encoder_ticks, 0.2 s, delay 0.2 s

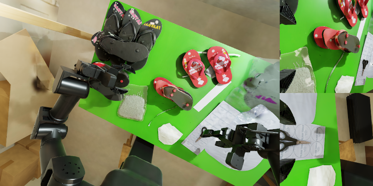R joints -57 -65 91 -92 -7 -55 89, 169 -286 89, -66 12 -74, 17 99 1, 72. L joints 11 48 3 -120 -1 23 -86, 296 223 124, -9 -66 -74, -99 1 11, 92. Camera 461 96 781, -29 9 -95, 36 -91 -20
1394,1311,3085,997,1964,1418,3062,72,2177,2591,2078,679,2032,2309,1064,92

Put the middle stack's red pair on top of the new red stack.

1394,1311,3085,997,1964,1418,3062,73,2331,2647,2315,736,2123,2147,1013,92
